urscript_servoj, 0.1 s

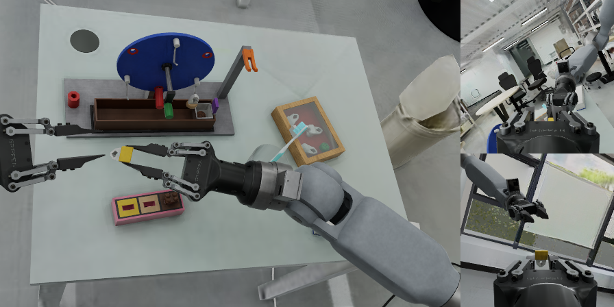R joints -33 50 -30 97 31 14 -27, 449 102 243, 23 97 0, 92 -22 31, 22. L joints -1 -10 64 -95 -56 -44 46, 437 157 307, 18 -98 -9, -86 -11 -49, 30. Camera 161 195 880, 40 -33 -86, -13 -94 31
servoj([-0.5839, 0.8803, -0.5215, 1.7016, 0.5385, 0.2474, -0.4659]) # right
rq_move(199) # right
servoj([-0.0209, -0.1759, 1.1116, -1.6580, -0.9812, -0.7724, 0.8070]) # left
rq_move(180) # left

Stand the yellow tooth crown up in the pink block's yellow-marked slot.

servoj([-0.7294, 0.8422, -0.5278, 1.8829, 0.5027, 0.0340, -0.1651]) # right
rq_move(233) # right
rq_move(179) # left
